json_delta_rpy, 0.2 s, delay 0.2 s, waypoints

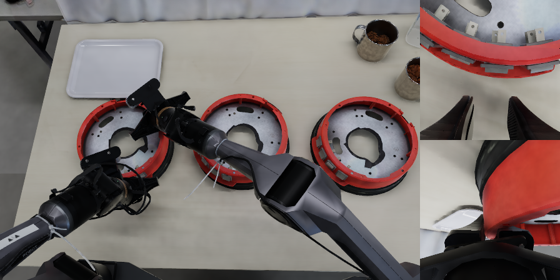R 402 224 60, 51 49 -71, -69 72 0, 11. L 186 251 74, 22 10 -97, 37 -93 -1, 29. Camera 0 1 853, 38 8 -92, 6 -100 -7

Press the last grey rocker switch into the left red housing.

{"right": {"position": {"x": -2.2, "y": -0.6, "z": -10.2}, "rotation": {"roll": -1.1, "pitch": 0.4, "yaw": 0.2}, "grip": 0.00}, "left": {"position": {"x": -8.3, "y": 20.0, "z": 2.2}, "rotation": {"roll": -1.5, "pitch": -1.1, "yaw": -11.3}, "grip": 0.30}}
